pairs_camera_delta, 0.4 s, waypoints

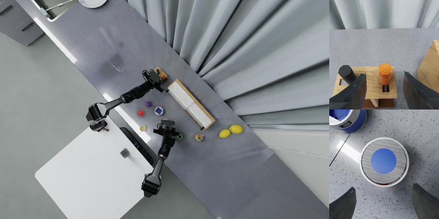R 7 128 1217, -7 -26 96, 99 13 11, 56. L -29 -214 1184, 59 -51 63, 70 71 -7, 41. Camera 1299, 0 -10 -100

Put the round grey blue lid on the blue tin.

R: position x=+7 y=-26 z=-9 rotation rx=+3.1 ry=+6.3 rz=+3.8 grip=-1 | L: position x=+0 y=+0 z=+5 rotation rx=-0.4 ry=-0.6 rz=-0.3 grip=+1
